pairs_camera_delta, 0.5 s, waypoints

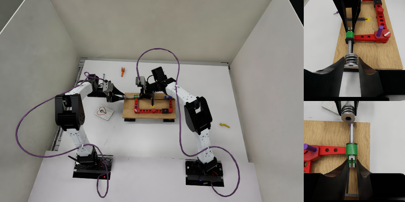R -70 -31 1015, -87 26 43, -3 -88 48, 16. L -178 -29 993, 98 4 17, 4 91 -41, 28. Camera 984, 0 -47 -88

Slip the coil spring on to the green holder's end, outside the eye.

R: position x=-2 y=+1 z=-1 rotation rx=+0.1 ry=-0.3 rz=-0.3 grip=-12 | L: position x=-12 y=+5 z=+15 rotation rx=-0.3 ry=-4.6 rz=+0.9 grip=-12
